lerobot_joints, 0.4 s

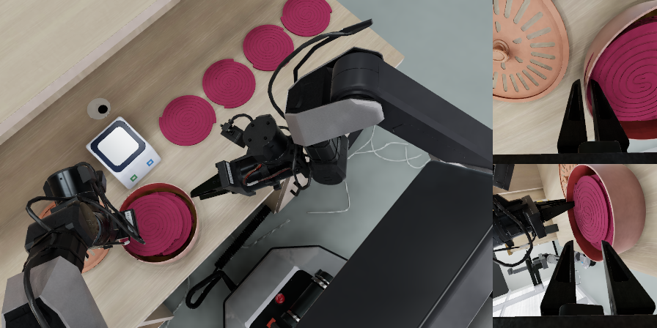R joints 34 138 -36 -85 17 71, 360 -28 103, 53 74 -42, -25 -34 -91, 26. L joints -23 143 -111 36 4 12, 444 127 53, 12 -9 -99, -56 -83 1, 7. Camera 171 62 856, 21 -24 -95, -75 -66 0
{"right_j1.pos": 33.7, "right_j2.pos": 137.7, "right_j3.pos": -35.7, "right_j4.pos": -84.8, "right_j5.pos": 17.3, "right_j6.pos": 70.6, "right_grip.pos": 24, "left_j1.pos": -23.0, "left_j2.pos": 143.1, "left_j3.pos": -111.0, "left_j4.pos": 36.0, "left_j5.pos": 3.9, "left_j6.pos": 12.0, "left_grip.pos": 6}

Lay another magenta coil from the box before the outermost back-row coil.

{"right_j1.pos": 36.1, "right_j2.pos": 140.3, "right_j3.pos": -39.7, "right_j4.pos": -84.1, "right_j5.pos": 16.4, "right_j6.pos": 70.5, "right_grip.pos": 24, "left_j1.pos": -23.0, "left_j2.pos": 143.8, "left_j3.pos": -110.7, "left_j4.pos": 35.4, "left_j5.pos": 4.2, "left_j6.pos": 11.9, "left_grip.pos": 6}
